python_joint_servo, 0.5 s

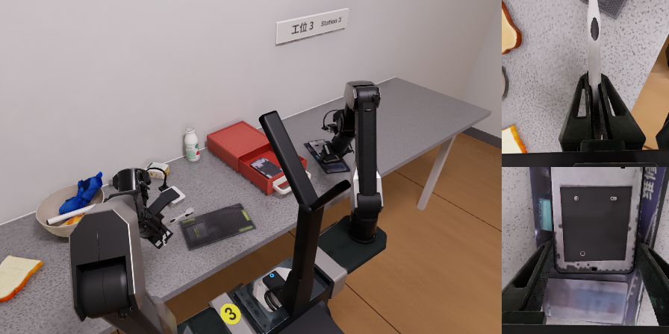R joints -37 114 -45 -9 11 -13, 308 -531 18, 41 -15 -90, -34 -94 0, 73. L joints -23 68 -41 26 -7 53, 207 225 170, 43 -33 -84, -90 -29 -34, 10. Camera -393 373 800, 65 -47 -60, -59 -81 0
right.servo_j([-0.650, 1.994, -0.780, -0.166, 0.195, -0.229])
right.gripper.move(0.073)
left.servo_j([-0.395, 1.192, -0.719, 0.453, -0.119, 0.927])
left.gripper.move(0.010)

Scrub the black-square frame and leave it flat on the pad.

right.servo_j([-0.652, 1.898, -0.867, 0.030, 0.202, -0.239])
right.gripper.move(0.033)
left.gripper.move(0.000)
